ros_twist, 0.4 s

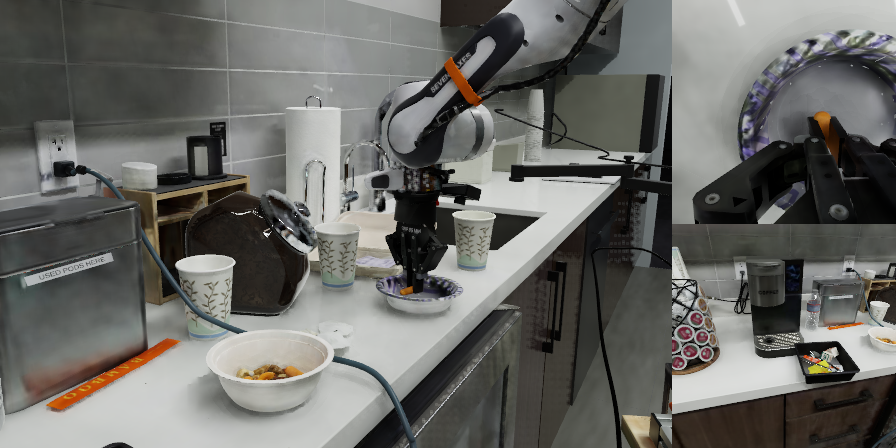R 427 -427 34, -2 2 -100, -73 68 3, 11. Camera 380 620 372, 17 -96 -21, -98 -18 0

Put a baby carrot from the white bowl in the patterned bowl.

twist: {linear: {x: 0.000, y: 0.000, z: 0.003}, angular: {x: 0.00, y: 0.00, z: 0.01}}
gripper: {position: 0.032}
